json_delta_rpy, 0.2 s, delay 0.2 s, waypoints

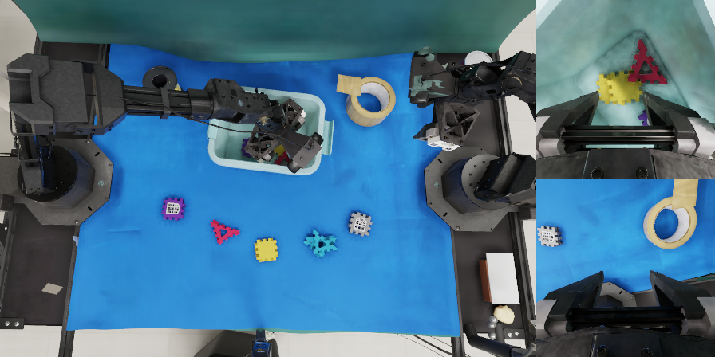R 104 -294 190, 5 21 -98, 98 -18 1, 60. L 106 -29 34, 1 -26 -97, -73 66 -18, 60. Camera -158 20 819, 21 -2 -98, 1 -100 2

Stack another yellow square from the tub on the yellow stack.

{"right": {"position": {"x": 0.1, "y": -0.2, "z": 0.0}, "rotation": {"roll": -0.1, "pitch": 0.4, "yaw": -0.4}, "grip": 1.00}, "left": {"position": {"x": 0.0, "y": 5.2, "z": -11.9}, "rotation": {"roll": 1.5, "pitch": 0.6, "yaw": 0.4}, "grip": 1.00}}
